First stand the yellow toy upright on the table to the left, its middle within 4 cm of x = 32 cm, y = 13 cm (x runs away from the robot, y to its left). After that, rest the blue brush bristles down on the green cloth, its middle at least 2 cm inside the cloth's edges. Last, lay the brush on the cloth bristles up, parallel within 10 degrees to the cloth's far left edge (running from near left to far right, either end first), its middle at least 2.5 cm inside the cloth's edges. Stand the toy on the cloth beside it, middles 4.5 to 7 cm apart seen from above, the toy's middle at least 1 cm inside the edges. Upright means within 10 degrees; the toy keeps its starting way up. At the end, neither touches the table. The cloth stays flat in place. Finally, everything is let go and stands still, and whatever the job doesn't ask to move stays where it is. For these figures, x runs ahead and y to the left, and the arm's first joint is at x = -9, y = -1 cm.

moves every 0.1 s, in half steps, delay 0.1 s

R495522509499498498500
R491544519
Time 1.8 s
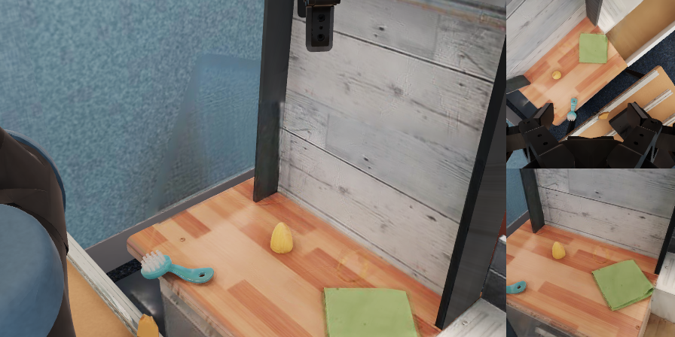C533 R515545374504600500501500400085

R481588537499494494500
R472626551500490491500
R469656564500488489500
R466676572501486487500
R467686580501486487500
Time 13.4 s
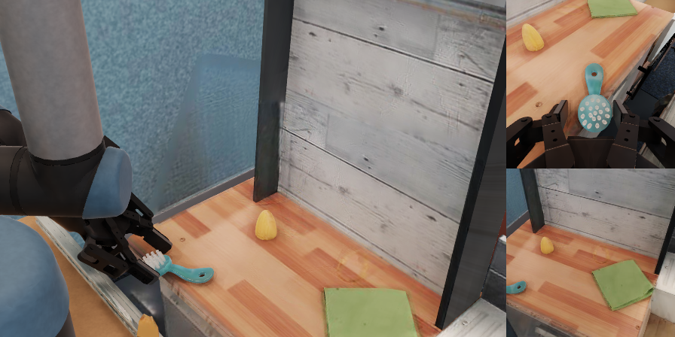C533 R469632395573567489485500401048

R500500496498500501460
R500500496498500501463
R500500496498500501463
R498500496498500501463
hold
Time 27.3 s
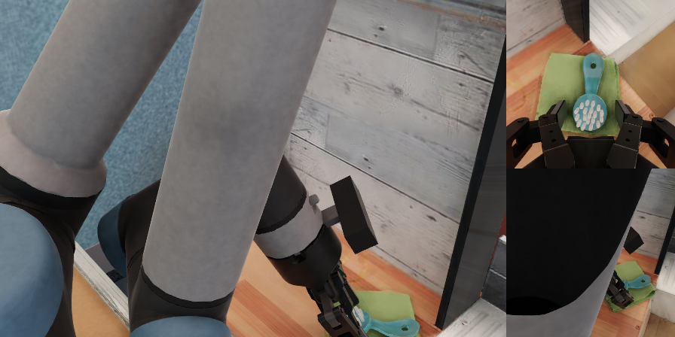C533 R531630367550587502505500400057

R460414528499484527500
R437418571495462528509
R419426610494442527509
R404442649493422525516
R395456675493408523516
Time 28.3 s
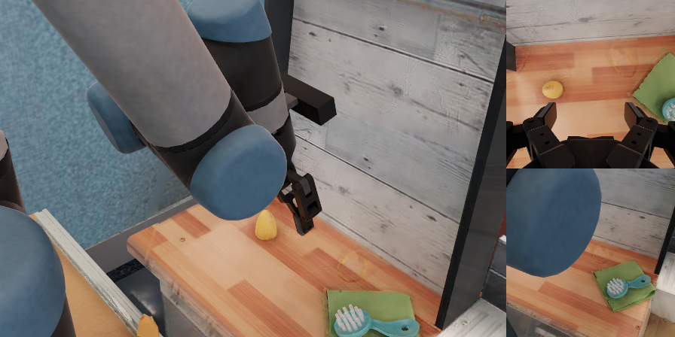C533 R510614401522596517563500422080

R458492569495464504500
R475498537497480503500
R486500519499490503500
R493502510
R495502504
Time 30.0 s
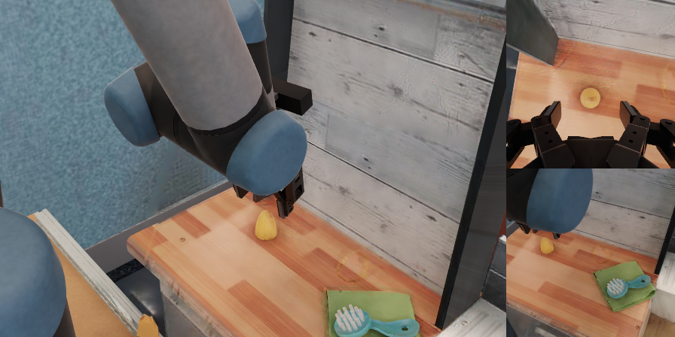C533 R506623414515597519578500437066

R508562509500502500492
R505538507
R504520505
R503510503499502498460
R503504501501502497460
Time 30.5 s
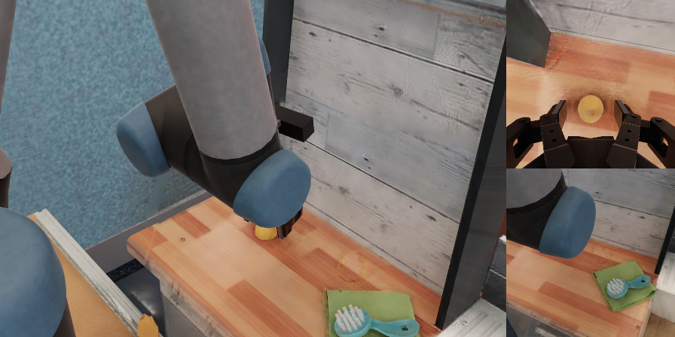C533 R507632416515597519578500437056

R503502501501502497460
hold
R500500500500500500460
R499500498500500500469
R498500496498500501471
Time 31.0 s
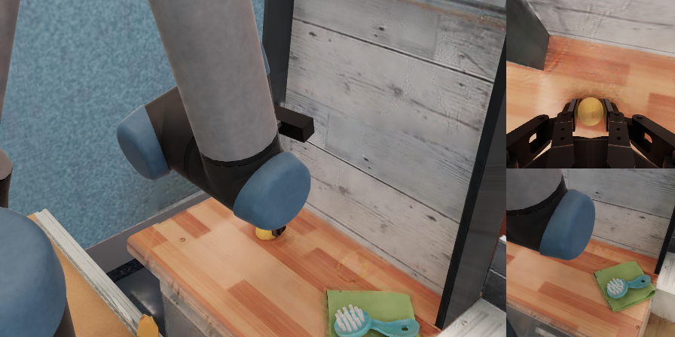C533 R507632416516597519577500437029

R498500496498500501471
R499500498498500501471
hold
hold
hold
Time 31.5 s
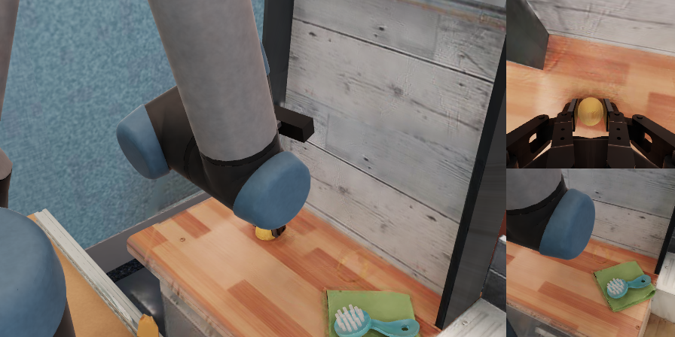C533 R507632416516597519577500437029

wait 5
R506488493
R511474486
R536466458
R562462432
R590468402
R609476380
R621482367
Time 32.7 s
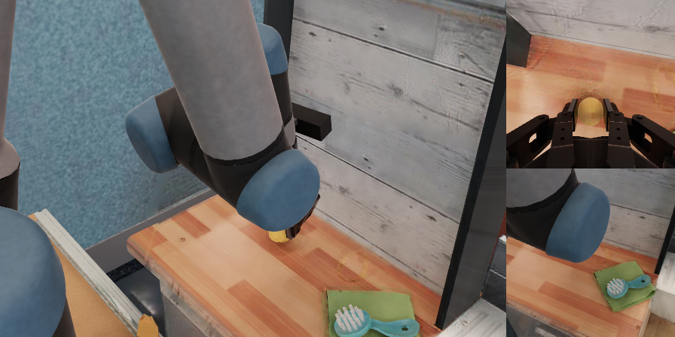C533 R513628409516597518577499436029

R628488359
R626494360
R624498363
R600514389
R577526412
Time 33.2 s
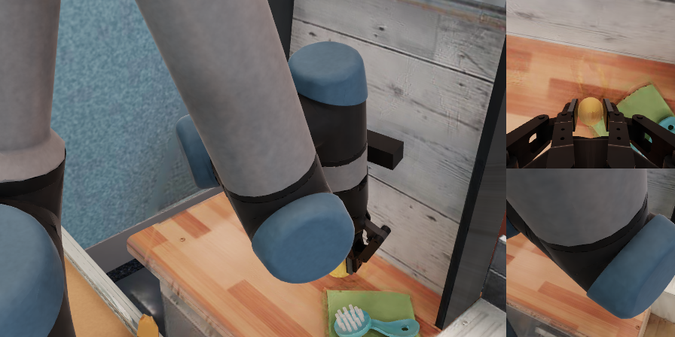C533 R532627389515597518577500436029

R551528443
R533526466
R521516482502498499521
R514508492502498499521
R510504498502498499521
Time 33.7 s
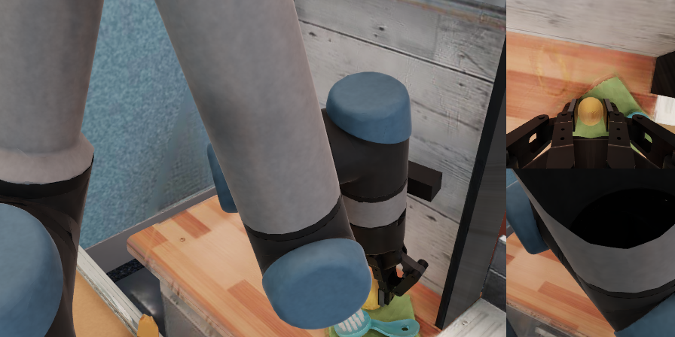C533 R539631380515597518577500436029

R506500499502498499521
R507500501502500499519
R504498500
R504498500
hold
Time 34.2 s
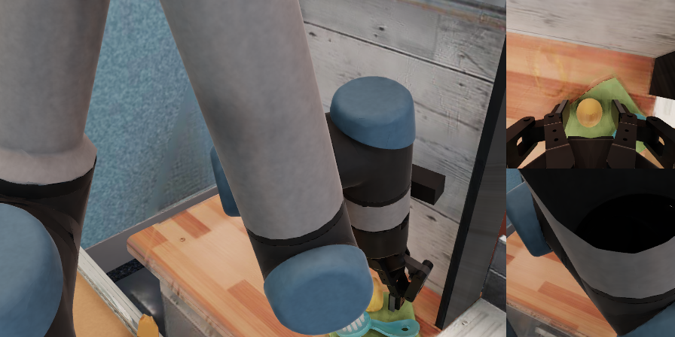C533 R540631380515597519577500437050

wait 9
R497486497
R493470494
R489440490500500500506
R484416483500500500506
R480394478500500500524
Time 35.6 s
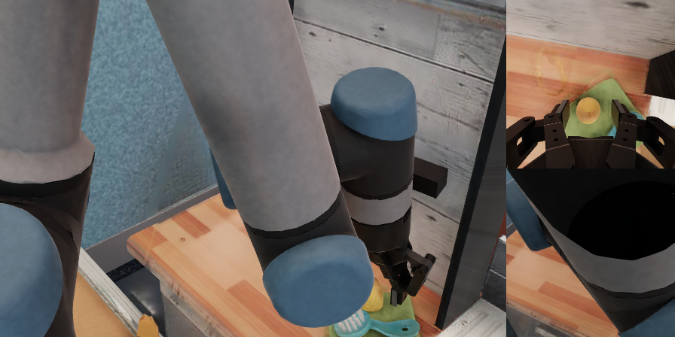C533 R540627379516597519577500436050

R478380475500498500524
R479386477500498500531
R480398480500498500529
R487426486500500500519
R492454491500500500511
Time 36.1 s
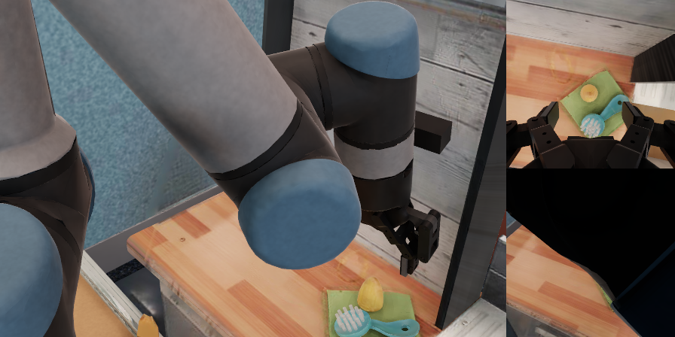C533 R537611376516597519577500437077

R496474495
R498488496
R499494498
hold
hold
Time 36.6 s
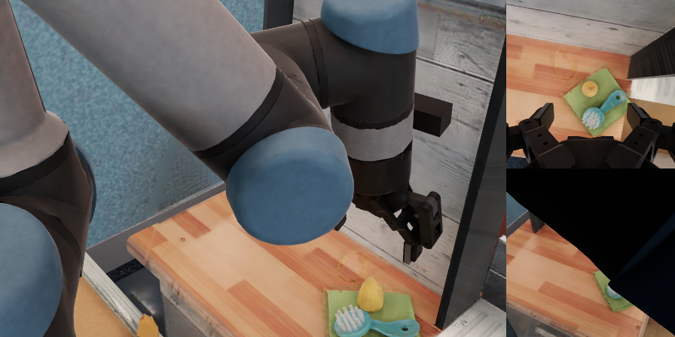C533 R536607375516597519577500437085

hold
hold
hold
hold
hold
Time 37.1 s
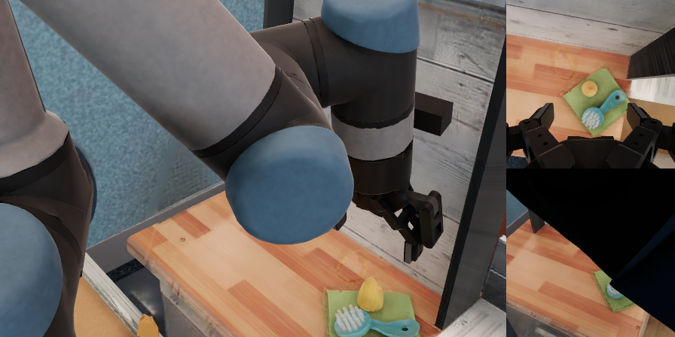C533 R536607375516597519577500437085

hold
hold
hold
hold
hold
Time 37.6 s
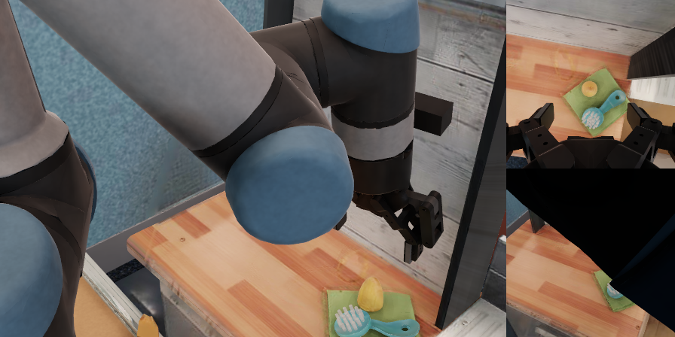C533 R536607375516597519577500437085

hold
hold
hold
hold
hold
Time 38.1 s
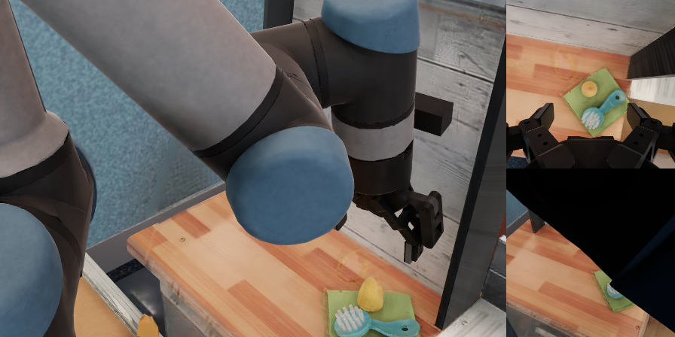C533 R536607375516597519577500437085

done
